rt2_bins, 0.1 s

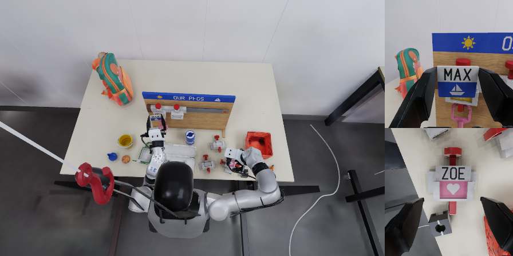R 222 -250 71, 7 25 -97, 96 -27 0, 69. L 349 128 267, 96 16 23, 17 -99 0, 47. Camera -107 -45 1069, 46 1 -89, 4 -100 1

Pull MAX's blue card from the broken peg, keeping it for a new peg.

0 128 128 128 128 128 128 36 128 141 127 128 129 134 248
